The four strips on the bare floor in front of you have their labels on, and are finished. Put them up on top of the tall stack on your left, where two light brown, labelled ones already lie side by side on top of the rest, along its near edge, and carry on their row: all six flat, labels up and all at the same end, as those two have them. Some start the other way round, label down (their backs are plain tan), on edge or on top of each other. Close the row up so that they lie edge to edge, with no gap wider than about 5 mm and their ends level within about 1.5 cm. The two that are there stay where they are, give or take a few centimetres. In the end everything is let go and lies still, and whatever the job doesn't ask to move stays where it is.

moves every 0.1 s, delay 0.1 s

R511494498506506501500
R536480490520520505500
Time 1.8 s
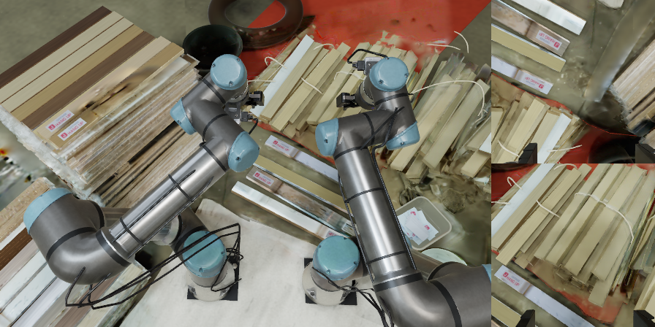C557 R575756461503590544600498497088 L488753463502589546400499507087

R561466479534534509500
R567462474538537511500
R555469477531530509500
R537479483521520507500
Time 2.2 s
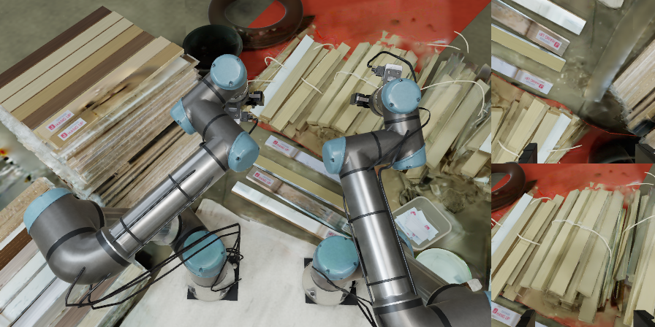C557 R586750458510579561597506476088 L488753463502589546400499507087

R521488489512511504500
R510494494506505502500
R505497497503502501500
R502499499
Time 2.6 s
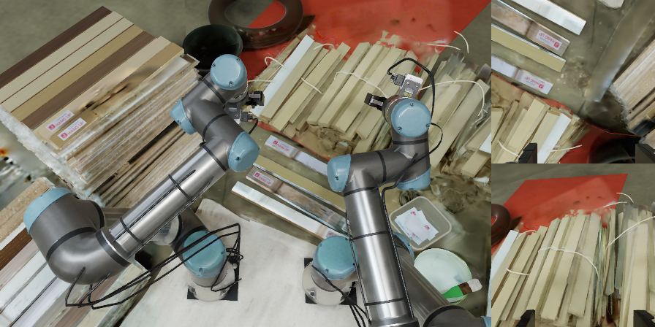C557 R593746455515570569593515465088 L488753463502589546400499507087

hold
hold
L501501500
L505503502499503501500
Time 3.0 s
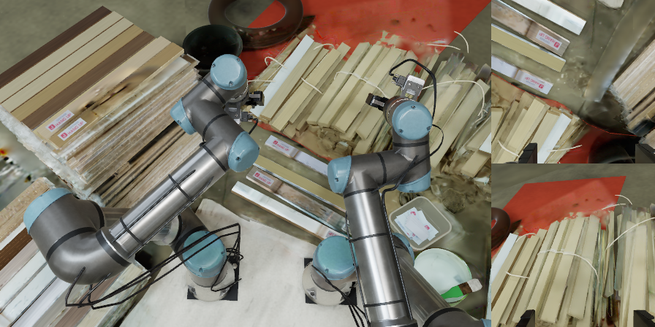C557 R593746454515570570592516465088 L488753463502589546400499507087

L511506504499506503500
L518511507498511505500
L526516509497515507500
L533522512496520509500
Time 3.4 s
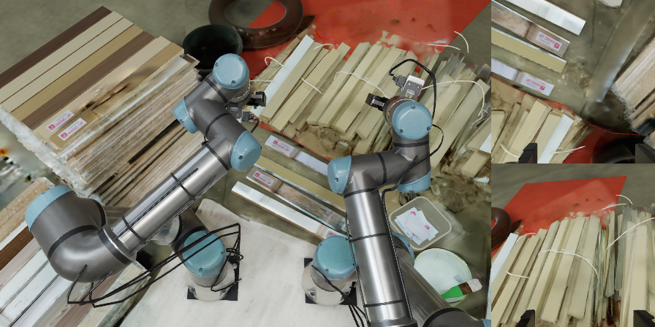C557 R593746454515570570592515465088 L490755464503589545401497511087

L540527514495524511500
L546533515494529512500
L552538516493533514500
L556544516493536514500
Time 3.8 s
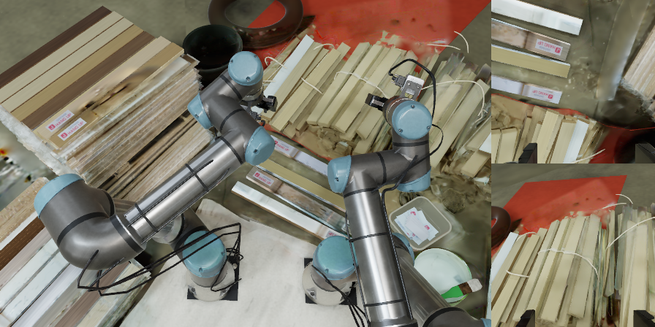C557 R593746454515570570592515465088 L499761467503591541405490530087

L560550516492539515500
L562555515492541515500
L564560514492544515500
L564565512491546515500
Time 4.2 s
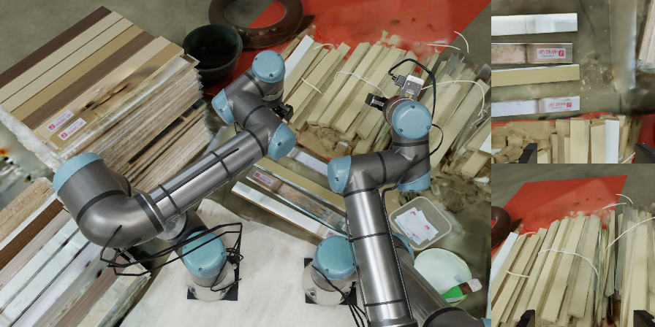C557 R593746454515570570592515465088 L513772471503594534421482559087

L563569510491547514500
L562573507491548513500
L560576505491548512500
L557578502491548511500
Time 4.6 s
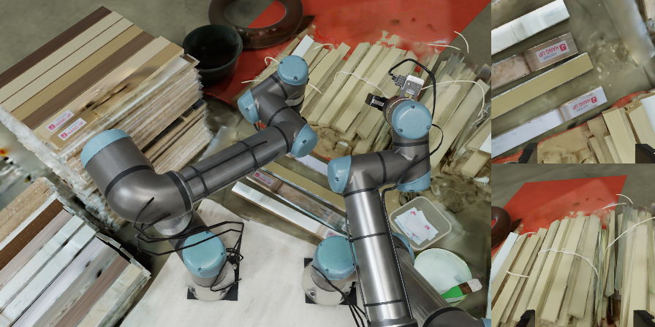C557 R593746454515570570592515465088 L528788474503597525452479585087

L554579500490548510500
L550579497490547509500
L546578495491546508500
L542577493491544507500
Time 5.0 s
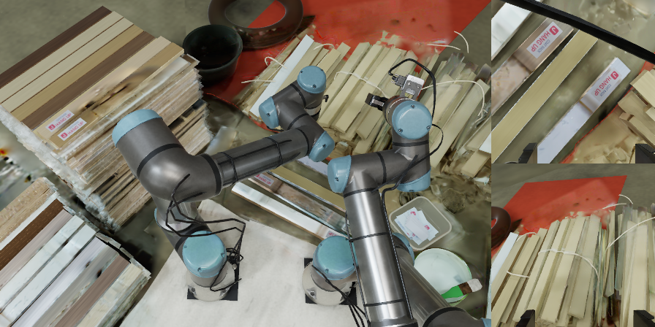C557 R593746454515570570592515465088 L542807474503599516491484598087

L538574492491542506500
L533570491492539505500
L529565490492536504500
L524559490493532503500
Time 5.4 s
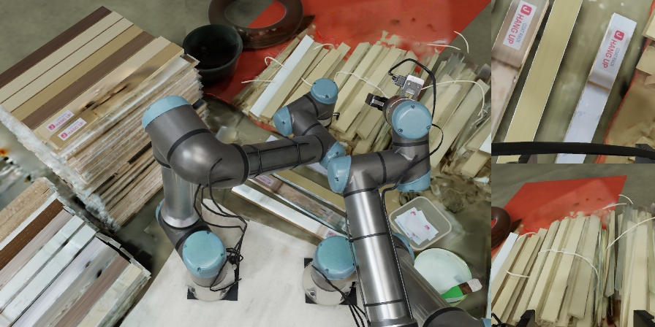C557 R593746454515570570592515465088 L551824473502600508526492596087

L520552490494528503500
L516544491495524502500
L512536492496519502500
L509526494497514501500
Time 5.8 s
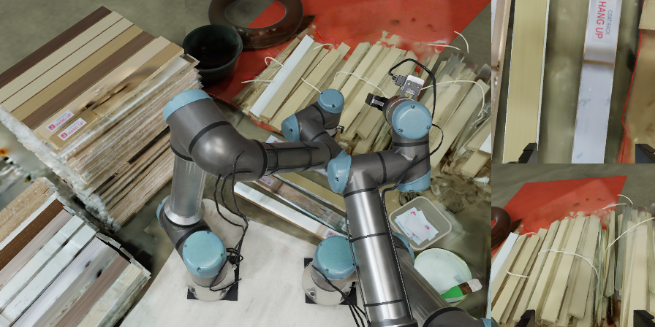C557 R593746454515570570592515465088 L556837470500600502549498587087

L506517496498509501500
L503510498499505500500
L502505499
L501503499
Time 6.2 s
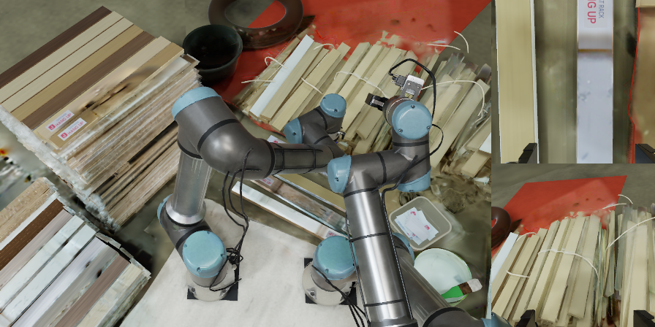C557 R593746454515570570592515465088 L558842469500600500557500582087

hold
hold
hold
hold
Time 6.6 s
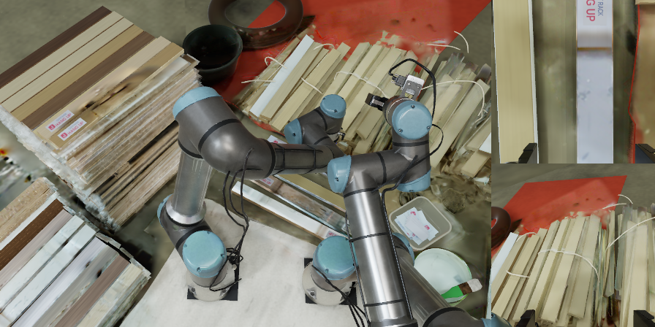C557 R593746454515570570592515465088 L558842469500600500557500582087

hold
hold
L501502501500500500481
L501506501500500500481
L502511502500500500481
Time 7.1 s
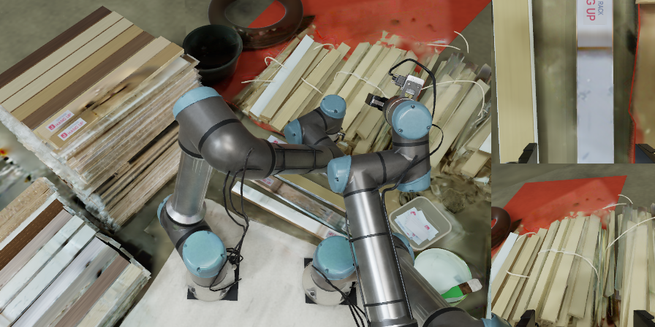C557 R593746454515570570592515465088 L558843469500600500557500582087

L503515503
L504518503500499500492
L504520503
L504521504
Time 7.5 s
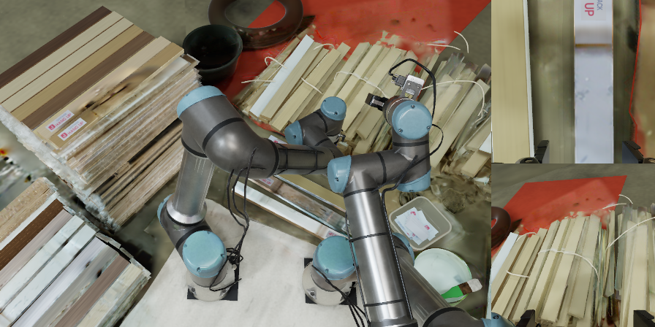C557 R593746454515570570592515465088 L559846469500600500557500582068

L504521504
L503520503
L502519503
L501517502
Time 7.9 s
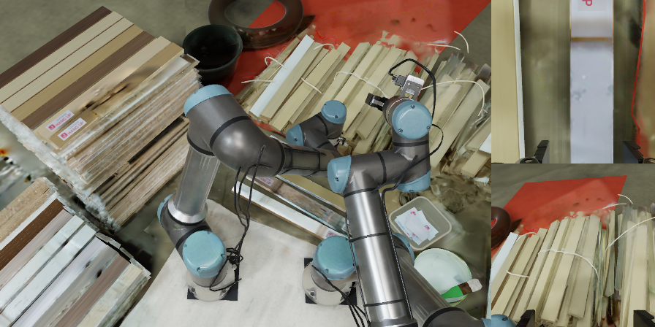C557 R593746454515570570592515465088 L560851470500600500557500582068

L500514502
L500509501
L500505501
L500502501500500500460
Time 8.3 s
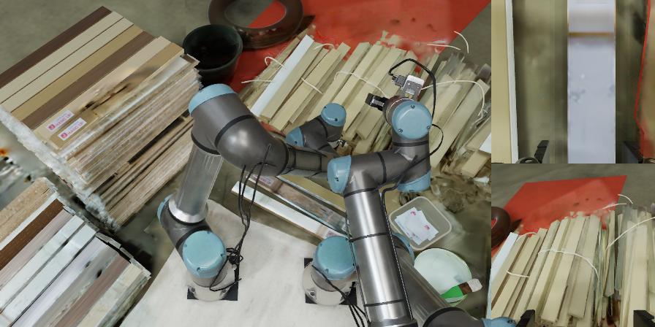C557 R593746454515570570592515465088 L560854470500600500557500582068

L500500501500500500460
L500499501500500500460
hold
L500496501500500500460
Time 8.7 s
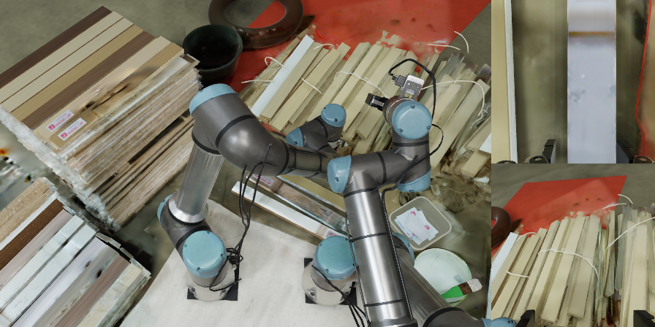C557 R593746454515570570592515465088 L560855470500600500557500582050

L500493500500500500460
L499488499500500500460
L499483499500500500460
L498480497
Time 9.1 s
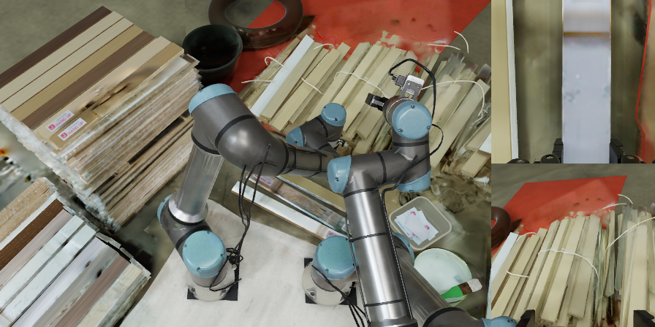C557 R593746454515570570592515465088 L560854470500600500557500582043

L497479494
L495479492
L494480489
L492481487
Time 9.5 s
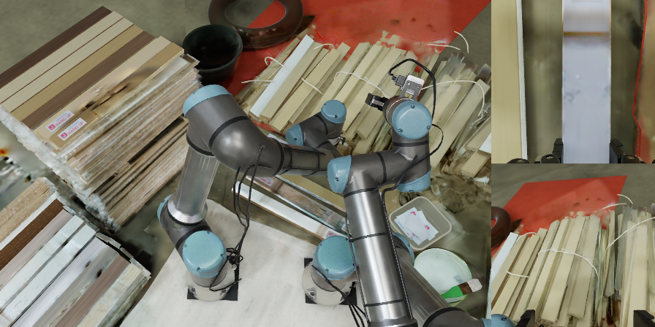C557 R593746454515570570592515465088 L559849470500600500557500582043

L491481487
L492483487
L493485488
L495489491
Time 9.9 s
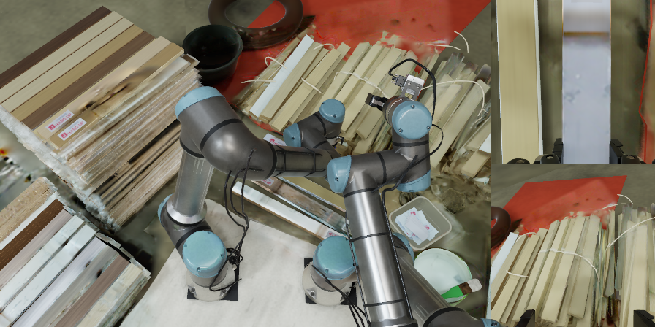C557 R593746454515570570592515465088 L557845466500600500557500582043

L497492494
L498495496
L499497498
L500498499
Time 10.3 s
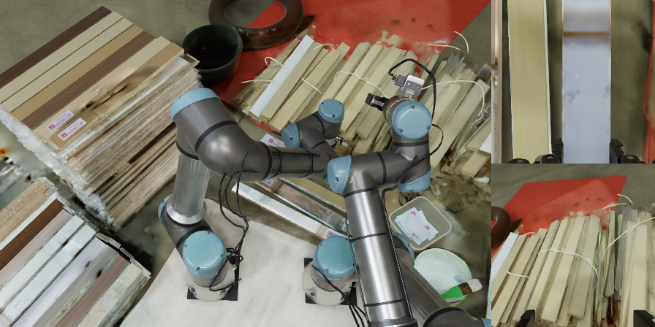C557 R593746454515570570592515465088 L556843465500600500557500582043

L500498499
L500498499
hold
hold
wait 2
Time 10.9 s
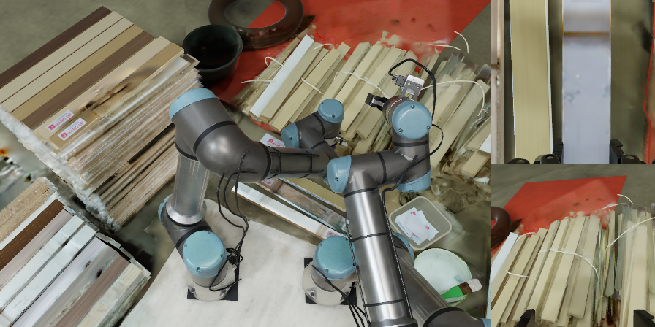C557 R593746454515570570592515465088 L556843465500600500557500582043

hold
L500493503
L497471509502503498490
L491437518504507497490
L480396527508511495490
L464357531511515494490
L467378525510512495490
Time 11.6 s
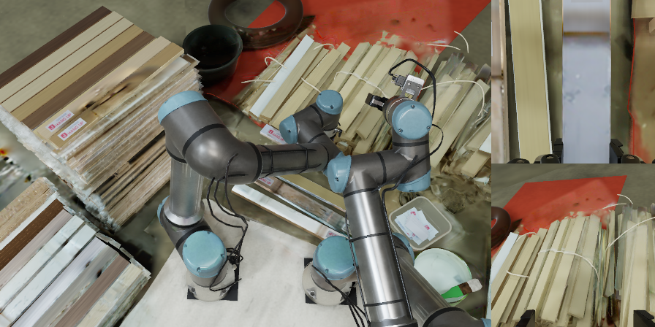C557 R593746454515570570592515465088 L553826469503600504562495578043

L449356520512514495490
L458393512509511497490
L438369505511513497490
L449400502509510498490
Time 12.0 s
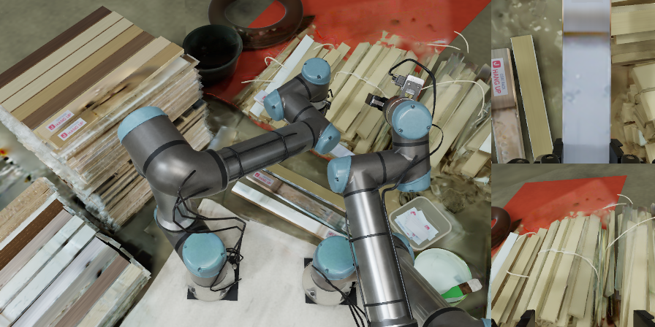C557 R593746454515570570592515465088 L544798473507599511569487571043

L427377493511513498490
L441406492509510498490
L419388481511512499490
L436415483509509499490
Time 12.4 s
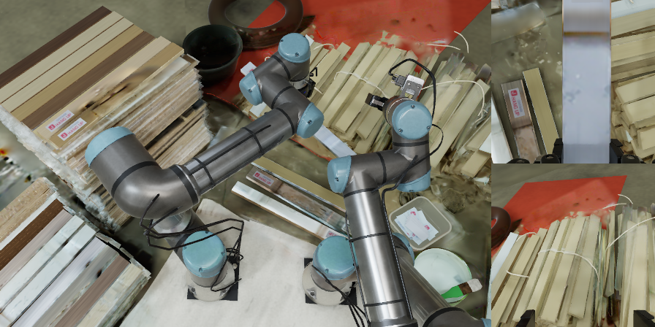C557 R593746454515570570592515465088 L528769472510598519576480562043

L419404472511510500490
L410403463511511500490
L426423469509508500490
L427430466509508500490
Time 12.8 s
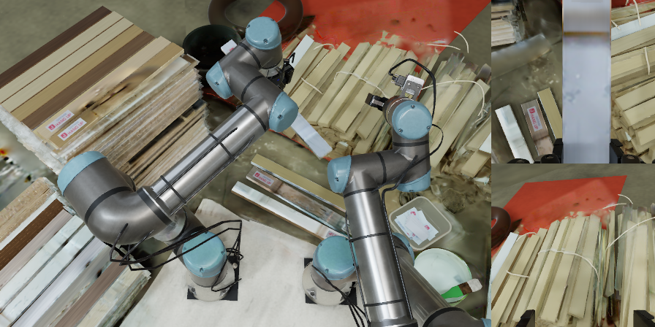C557 R593746454515570570592515465088 L512749467512596525580475555043

L442448472507506501490
L459465480505504501490
L474478487503503501490
L486488493
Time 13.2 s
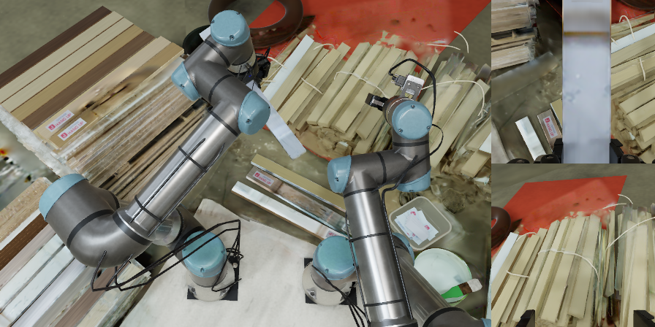C557 R593746454515570570592515465088 L497735459514594530583472548043

L493494497
L496497499
L498498500
hold
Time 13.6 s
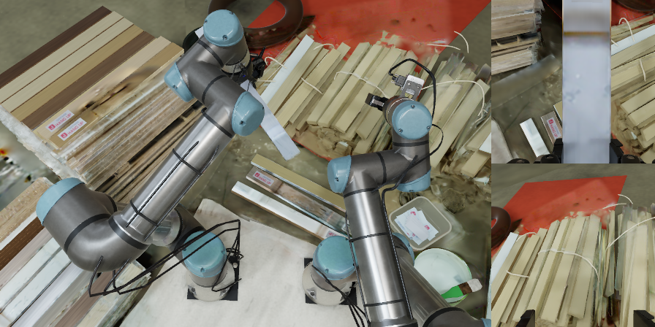C557 R593746454515570570592515465088 L495733458514594531584472547043

hold
hold
L498500503500498499490
L492497509499492499490
L482493518497484499490
